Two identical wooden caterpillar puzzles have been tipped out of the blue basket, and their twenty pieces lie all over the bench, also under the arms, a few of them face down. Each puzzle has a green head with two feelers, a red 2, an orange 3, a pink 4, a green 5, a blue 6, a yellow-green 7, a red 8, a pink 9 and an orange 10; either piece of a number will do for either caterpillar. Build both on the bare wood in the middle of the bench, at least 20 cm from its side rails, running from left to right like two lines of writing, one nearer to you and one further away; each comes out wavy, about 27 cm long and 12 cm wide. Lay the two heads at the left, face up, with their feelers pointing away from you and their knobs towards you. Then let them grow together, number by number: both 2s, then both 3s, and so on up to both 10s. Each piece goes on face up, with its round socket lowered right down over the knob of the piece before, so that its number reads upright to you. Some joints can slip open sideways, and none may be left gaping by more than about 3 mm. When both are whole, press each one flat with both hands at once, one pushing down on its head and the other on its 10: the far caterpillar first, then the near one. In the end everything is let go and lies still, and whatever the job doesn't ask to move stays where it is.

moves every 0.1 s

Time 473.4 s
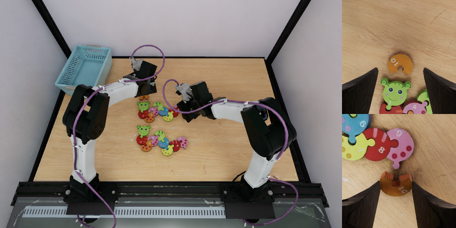C559 R516705373455576546571500570049 L462698401483571568597500525073

R498498501
hold
R502502499
R502502499
R502502499
R502502499
R502502499
R502502499
R502502499
R502502499
R501504500499498500490 L501507500500500499500
R500506502499496500490 L504515501501501498500
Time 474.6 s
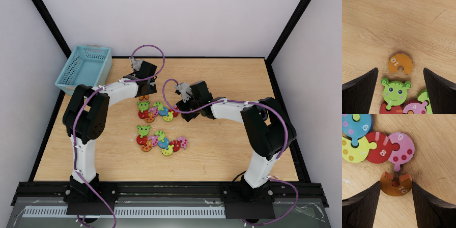C559 R515705373453575546571500571049 L462698401483571568597500525073

R499507502499496500490 L503520501
R497506504 L502526500501500499500
R497502504 L501526500
R498503503 L502522501
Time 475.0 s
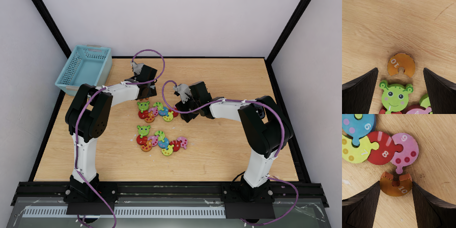C559 R514707373452576544568500574049 L462704401482572567597501525073

R499504502 L503513502
R499504502 L503511502
R500504502 L502511501
R500504501 L502511500
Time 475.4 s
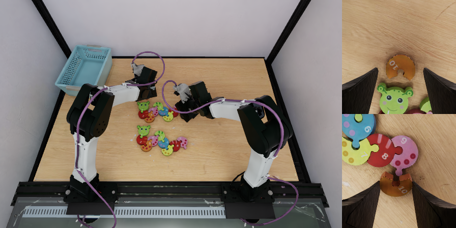C559 R514707374451575544568500574049 L462706401483571568597500525073

R500504502 L501512499500500499500
R500505502 L501511499
R499505503 L501509499
R499504502 L502508499
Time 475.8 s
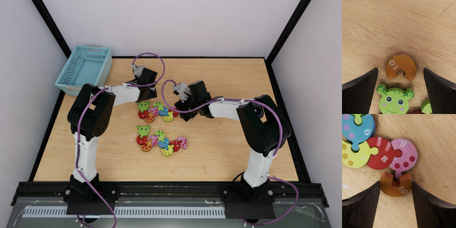C559 R513707374451575545568500574049 L462708401482571568597500525073

R499504502 L501507499
R500504501 L501507499
R501503501 L501507499
R501503500 L501507499
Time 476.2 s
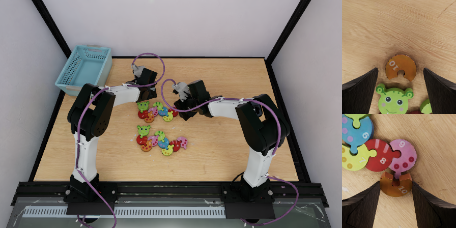C559 R513707376451575545568500574049 L462708401483571568597500525073

R502503500 L501506499
R502503499 L502504500
R503503499 L502501501
R503503498 L502500501
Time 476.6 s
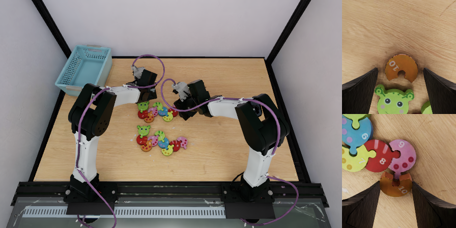C559 R512707376451575545568500574049 L462709401483571568597500525073

R503503498
R502503498
R502503498
R502503498
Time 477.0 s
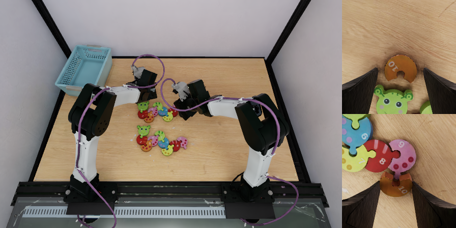C559 R512707376451575545568500574049 L462709401483571568597499525073

R502503498
R502503498
R502503497
R502503498
R502502498
R502500500502500500490
R502498503504499502490
R501501503504500502490
R501504502503500501490
R500504501
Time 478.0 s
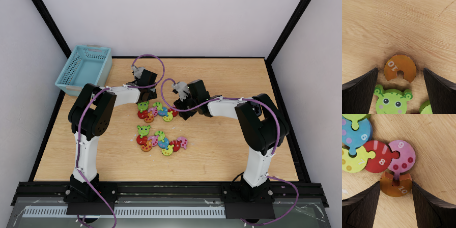C559 R512707376451574545568500574049 L462709401483571568597499525073

R500504500
R499503501
R499503501
R500503502
R500503502
R500503502
R500503502
R500503502
R501503501
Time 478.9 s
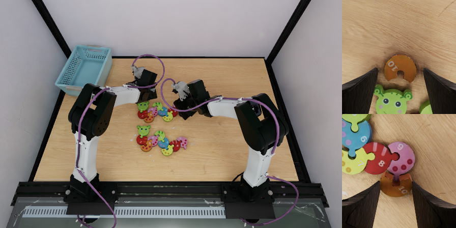C559 R512707377450573546568500574049 L462709401483571568597499525073

R501503500
R501503498
R502503498
R502503497
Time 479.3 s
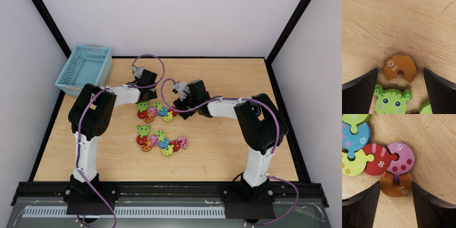C559 R511707378450572547568499574049 L462709401483571568597499525073

R502503497
R502503497
R502503497
R502502499499501500509
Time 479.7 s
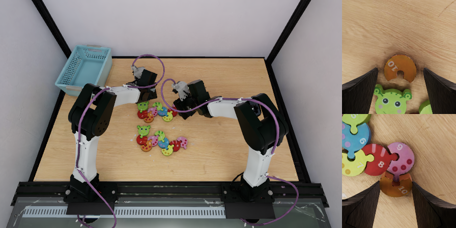C559 R511707378449572547568499574049 L462709401483571568597499525073

R502502501500501501500
R502503501
R500503501500500500500
R500504500499499500500
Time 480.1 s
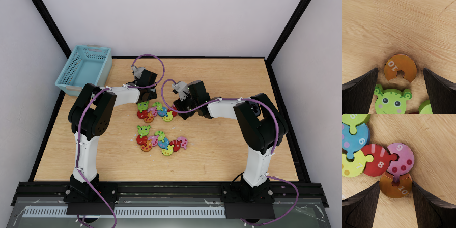C559 R511708378449571548568498574050 L462709401483571568597499525073

R501504500499498499500
R501503500
hold
R500499500
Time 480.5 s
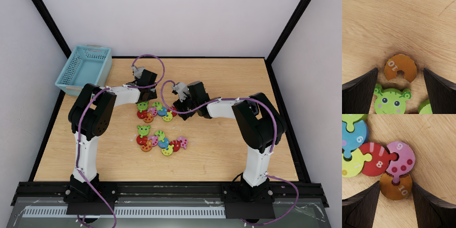C559 R511709378449572548567498574050 L462710401483571568597499525073

hold
R500498500
R500498500
R500498500
R500498500
R500498501
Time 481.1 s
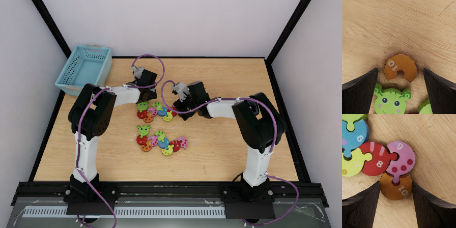C559 R511709378449572547566498575050 L462710401483571568597499525073

R500498501
R499498501
R499498501
R498498502
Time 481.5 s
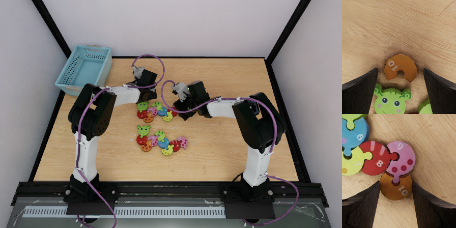C559 R512709378449573546566499575050 L462710401483571568597499525073

R498498502
R499498502
R498498502
R498498502
R498498502
R499498502
R498496502501500501527 L500499500500500501463
R498494503502500501527 L500499500500500501463
R499494502502500501520 L500500500500500500474
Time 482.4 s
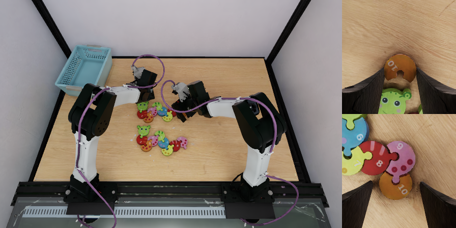C559 R512709378449573546566499575076 L462710401483571568597499525049

R499493501 L500499500500500500488
R500482500503500502500 L500490501501500500488
R502470498505499503500 L501481501502500499488
R502455498508500505500 L502461504505500498490
R502439501511500507500 L504441506508500496490
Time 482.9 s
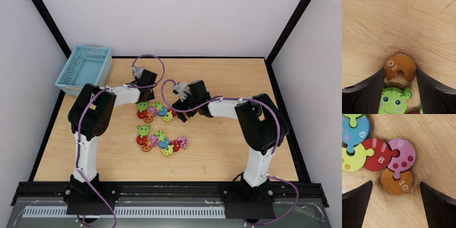C559 R512708377450574545566499575076 L462710400483572568597499525049

R505442503512501507500 L506435507510502496490
R510455502509502505500 L509433511512503495490
R524471498504506503500 L514447507511508496490
R536481494500509501500 L517463501508513498490
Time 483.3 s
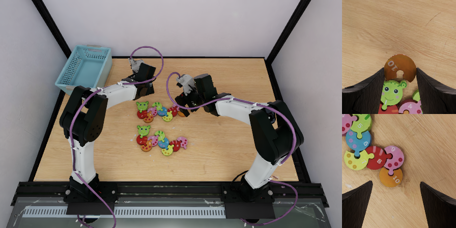C559 R516694378449568552569496572076 L463697401486568572597496523049

R531484494500508501500 L515475499506512499490
R533480497502509501500 L515479494505515500490
R534478498503510502500 L515478491505516501490
R541479497502512501500 L516476489505518502490
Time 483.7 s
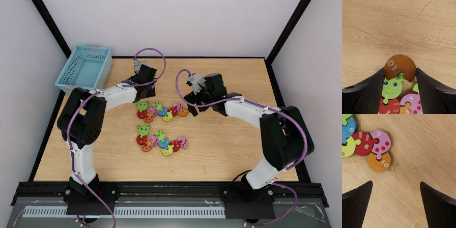C559 R527692377454570555575497566076 L466696397493569572599499511049

R547481498502514501500 L519473488505520502490
R547484499502514501500 L520473488506522502490
R543489498501513501500 L518475488505521501490
R544494498501513501500 L518477484504522502490
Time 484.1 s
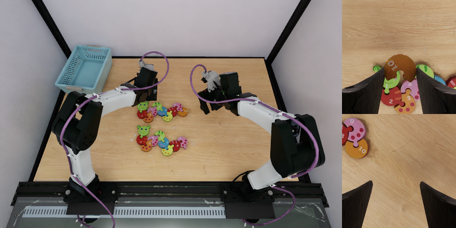C559 R541690377462571560583498556076 L470694392503570572600503493049

R544496498501513500500 L519478482504524503490
R534496498502510501500 L517479485504520502490
R532496499502509500500 L518481482503522503490
R531497500503509500500 L518482479502524503490
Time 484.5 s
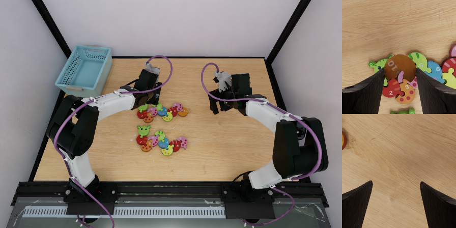C559 R553691377469573561589499546076 L475692387513571569597507475049

R532497501503509500500 L518485473501527505490
R533498502504509500500 L519485470501529505490
R527497503505507500500 L521484470501530505490
R523498503505506500500 L521485470501530505490
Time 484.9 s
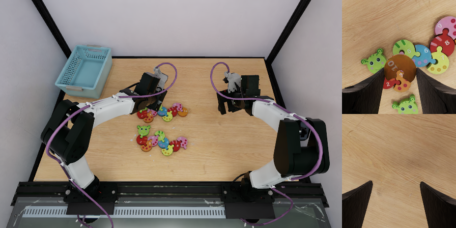C559 R562694377475574562593500537076 L479691380523573564589511455049

R519498504505505500500 L521487470501531505490
R517497505505504500500 L521488470501531505490
R515497505505503500500 L520489470501531505490
R514499504505503500500 L521489470501531505490
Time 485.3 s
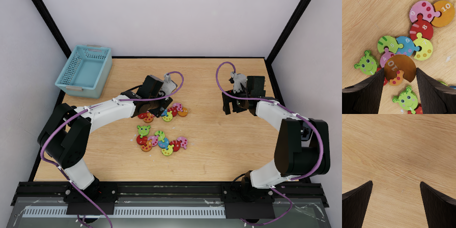C559 R569695377479575563595500531076 L486690371536576554570517431049

R510500503504502500500 L520489472501529505490
R507500503504501500500 L519488475501526504490
R505499503504501500500 L517487479501523502490
R503498503504500500500 L513484488502517500490
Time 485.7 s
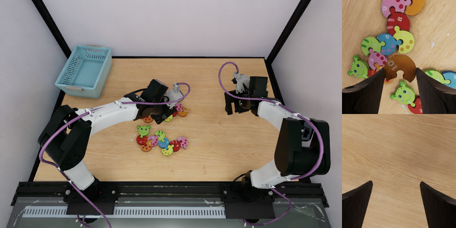C559 R571695376481575563596500529076 L490692363541581543552519417049

R503498503504500500500 L512482491502514498490
R502498503504500500500 L513480494503512497490
R502498503504500500500 L515479494503512497490
R502499503504500500500 L516479493503513497490
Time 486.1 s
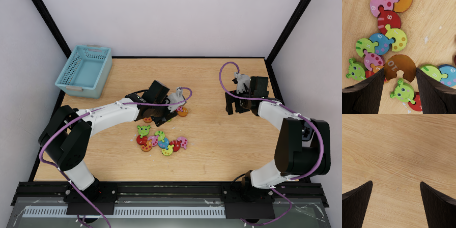C559 R572695376481575563596500528076 L490693361542582539545519412049

R502499503504500500500 L516479494503513497490
R502499503504500500500 L514481493503512497490
R502499503504500500500 L513482495503510496490
R501498503504500500500 L511482497503508495490
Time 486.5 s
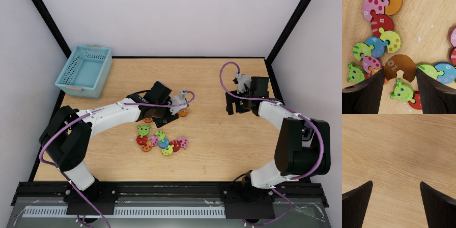C559 R572696376482575563596500528076 L492692359543583535537519409049

R501498503504499500500 L510481500503506495490
R500498503504499500500 L509482501502505495490
R500498503504499500500 L509481501502504495490
R500496504504499500500 L509481501503504494490
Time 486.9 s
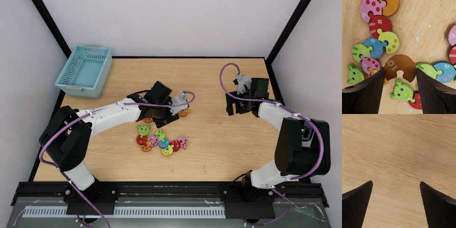C559 R573696376482575564596500528076 L493692358545583534534519408049

R500495504503500500500 L508482502503503495490
R500495503 L506486502502502496490
R500496501 L504492502502501497490
R500497500 L502498502
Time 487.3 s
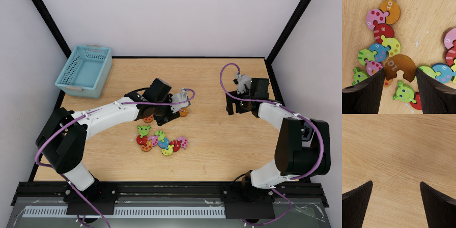C559 R573696377482573565596499528076 L495687358549580534533520408049

R500497500 L499502500
R500497500 L499502501
R500497500 L499502501
R500497500 L499502501
R500498500 L499502501
L499502501
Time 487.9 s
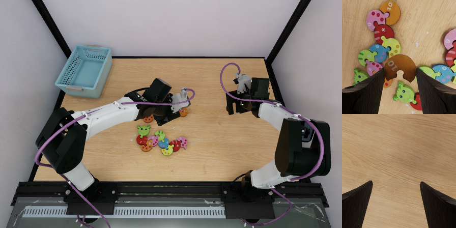C559 R573695377482573566596499528076 L495687359549580535533520408049

L498503500
L498503499
L498503499
L503505490498507504490
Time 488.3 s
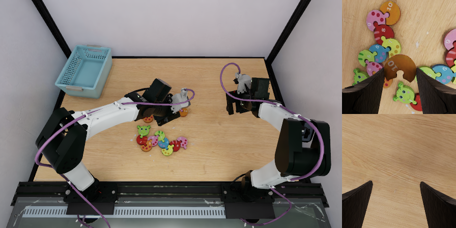C559 R573695377482573566596499528076 L495687359549580535532520408049

L509505482498515506490
L514507474497522508490
L518508467496526509490
L519508467496528509490
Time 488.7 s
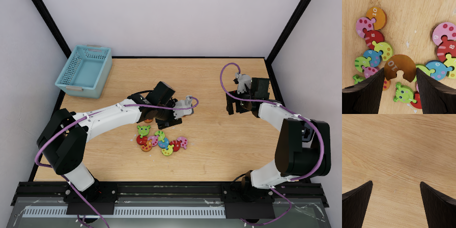C559 R573695377482573566596499528076 L499687353551582526515522403049

L519510467495528510490
L517515467495529511490
L516516466494529512490
L515517465494529512490
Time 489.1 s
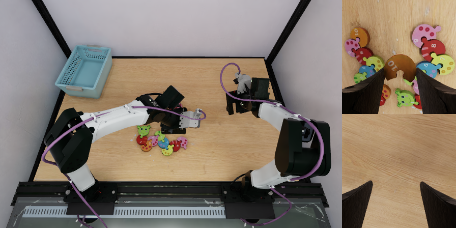C559 R573695377482573566596499528076 L505689345550586512488521403049

L515516465494529512490
L514516464494529512490
L513516464493529512490
L512518463493529513490
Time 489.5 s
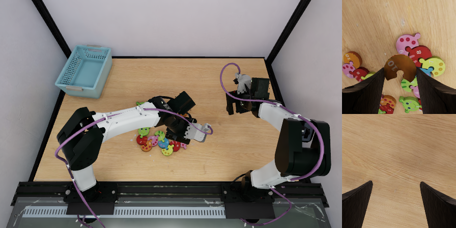C559 R573695377482573566596499528076 L511691337544590498461518410049

L511521463492529514490
L510520464493528513490
L508519464493526513490
L506515467493524512490
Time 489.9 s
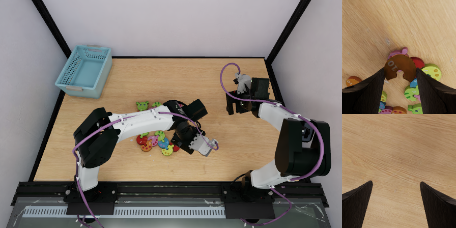C559 R573695377482573566596499528076 L516695330536593488440512421049

L505513469494523511490
L505512471494521510490
L503513471494520511490
L502516475494519510490
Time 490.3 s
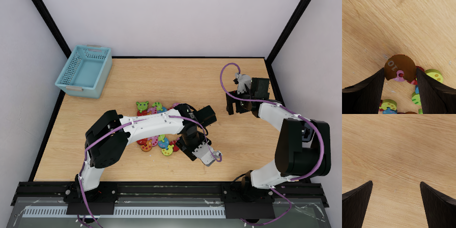C559 R573695377482573566596499528076 L521697323527594480424509436049

L501519480494517509490
L495521488494512508490
L493520494495507507490
L493517497495504505490
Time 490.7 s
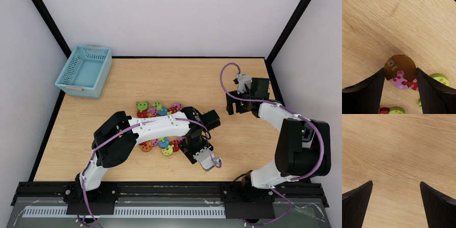C559 R573695377482573566596499528076 L522700322522595477417506444049

L493515499495502505490
L492516498495502505490
L490518499495501505490
L489517500495501506490
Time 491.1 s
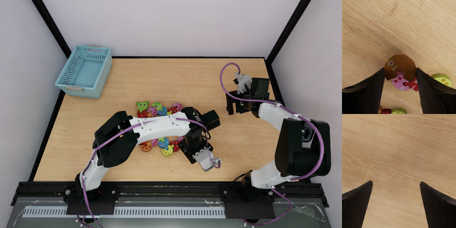C559 R573695377482573566596499528076 L522701322522595477416507446049

L488518499494500506490
L487518497494500507490
L487518496494500507490
L488517494494500507490
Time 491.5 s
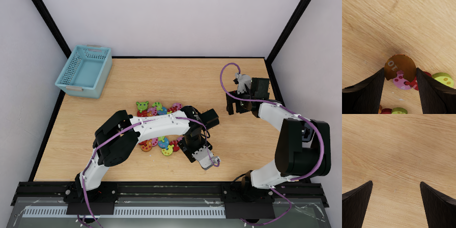C559 R573695377482573566596499528076 L522702323522595477416507446049

L488516494494500507490
L488516494494500507490
L488516494494500507490
L489514494495500506490
L491508495496500504490
